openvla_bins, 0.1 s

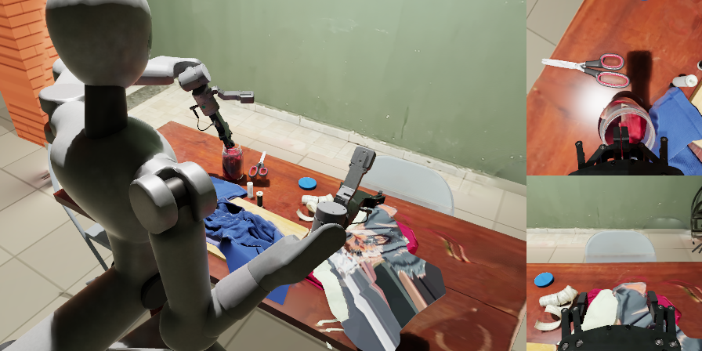R 247 38 1051, 47 -25 85, 87 30 -40, 70. L -107 -107 1434, 41 73 55, 3 59 -81, 1. Camera 891, 0 -81 -59

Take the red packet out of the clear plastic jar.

128 128 128 128 128 128 255 128 124 125 128 128 128 0
